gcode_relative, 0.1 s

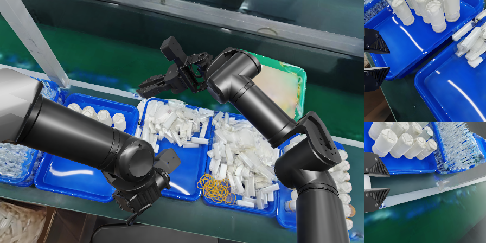R 562 51 114, 4 75 -66, 91 -31 -29, 21. L 256 115 137, 16 43 -89, -76 -52 -39, 25. Camera 163 16 907, 34 -11 -93, -4 -99 10

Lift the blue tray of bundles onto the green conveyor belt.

T1 G91 G1 X-2.4 Y5.9 Z-2.2 A0.4 B0.0 C0.7 S19.8
T2 G91 G1 X-5.1 Y-1.8 Z-3.4 A0.4 B-0.4 C0.3 S23.8
